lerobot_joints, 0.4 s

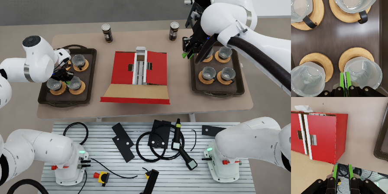R joints 16 -30 0 -132 22 107 11, 376 -214 260, -8 35 -93, 1 -94 -35, 25. L joints -13 -26 13 -158 7 134 -2, 372 416 71, 0 0 -100, -5 -100 0, 6. Camera -151 -9 959, 42 0 -91, -4 -100 -1
{"right_j1.pos": 16.1, "right_j2.pos": -30.2, "right_j3.pos": 0.4, "right_j4.pos": -132.5, "right_j5.pos": 21.8, "right_j6.pos": 106.9, "right_j7.pos": 10.7, "right_grip.pos": 28, "left_j1.pos": -12.5, "left_j2.pos": -26.3, "left_j3.pos": 13.1, "left_j4.pos": -158.2, "left_j5.pos": 7.1, "left_j6.pos": 133.9, "left_j7.pos": -1.5, "left_grip.pos": 7}

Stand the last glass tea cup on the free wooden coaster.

{"right_j1.pos": 21.1, "right_j2.pos": -37.5, "right_j3.pos": 2.1, "right_j4.pos": -134.9, "right_j5.pos": 21.7, "right_j6.pos": 106.2, "right_j7.pos": 1.9, "right_grip.pos": 34, "left_j1.pos": -12.5, "left_j2.pos": -25.9, "left_j3.pos": 13.1, "left_j4.pos": -158.5, "left_j5.pos": 7.1, "left_j6.pos": 134.6, "left_j7.pos": -1.5, "left_grip.pos": 27}
